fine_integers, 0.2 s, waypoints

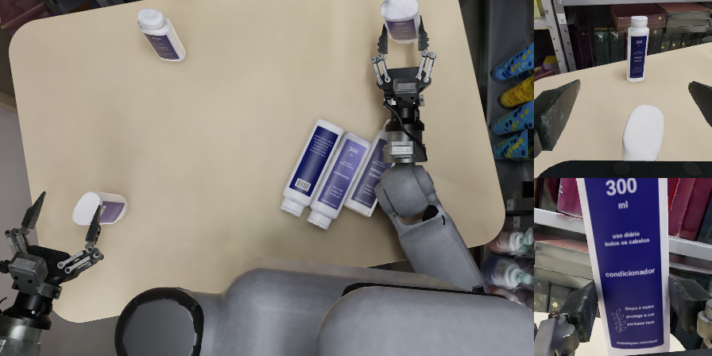R 511 -87 152, 99 14 10, 10 -94 32, 58. L 135 420 234, 96 -12 -26, -12 -99 0, 88. Camera 146 117 1045, 7 0 -100, 11 -99 0
51057,-8732,15244,19601,4646,22213,5782,13513,41972,23378,24289,-1479,18595,8820

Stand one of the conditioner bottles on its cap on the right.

51863,-12947,14167,20808,2477,22302,1633,13563,41996,23431,24314,-1466,18584,8820
